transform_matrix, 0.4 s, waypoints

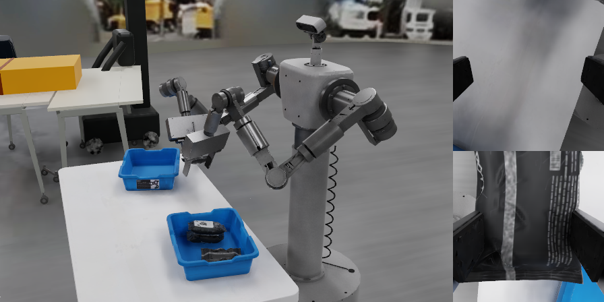R 500 -50 137, 1 51 -86, 100 -1 1, 56. L 543 102 164, 12 -43 -89, -95 -32 3, 93. Base. Camera 1128 1790 881, -36 -87 -34, -92 38 0
right matrix: 0.003 1.000 0.009 0.500 0.859 -0.007 0.513 -0.050 0.513 0.006 -0.858 0.137; gripper: 0.056
left matrix: 0.296 -0.948 0.118 0.543 -0.844 -0.317 -0.432 0.102 0.447 0.028 -0.894 0.164; gripper: 0.093
base: 0.000 0.000 0.000

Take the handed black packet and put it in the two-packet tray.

right matrix: 0.004 1.000 0.008 0.500 0.858 -0.007 0.513 -0.050 0.513 0.005 -0.858 0.138; gripper: 0.051
left matrix: 0.003 -1.000 -0.001 0.498 -0.876 -0.002 -0.483 0.026 0.483 0.003 -0.876 0.197; gripper: 0.094
base: 0.000 0.000 -0.003
